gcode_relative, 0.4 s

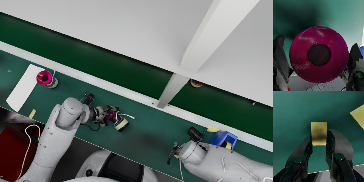R 261 -221 19, 0 0 -100, -33 -95 0, 19. L 312 154 47, 27 -51 -82, 78 -39 50, 81. Camera 245 -1 919, 25 10 -96, 36 -93 0

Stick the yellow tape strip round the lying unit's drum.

T1 G91 G1 X0.2 Y0.3 Z30.0 A0.0 B0.0 C-0.1 S13.2
T2 G91 G1 X0.0 Y0.0 Z0.0 A0.0 B0.0 C0.0 S40.7
